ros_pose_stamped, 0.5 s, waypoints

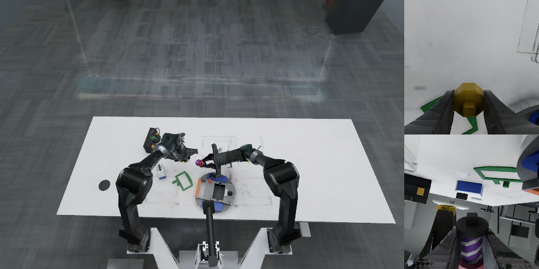R 319 25 109, -4 89 -45, -97 -13 -18, 19. L 353 120 92, 8 -16 -98, 9 -98 17, 27. Camera -110 8 1059, 53 2 -85, 1 -100 -2
right_pose: {position: {x: 0.3192, y: 0.0245, z: 0.1086}, orientation: {x: -0.671, y: 0.524, z: 0.341, w: 0.399}}
right_gripper: {position: 0.0194}
left_pose: {position: {x: 0.3528, y: 0.1198, z: 0.0921}, orientation: {x: 0.995, y: 0.047, z: 0.038, w: 0.084}}
left_gripper: {position: 0.0275}

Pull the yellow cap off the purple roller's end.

right_gripper: {position: 0.0000}
left_pose: {position: {x: 0.3608, y: 0.1388, z: 0.0275}, orientation: {x: 1.000, y: 0.026, z: 0.000, w: 0.002}}
left_gripper: {position: 0.0000}
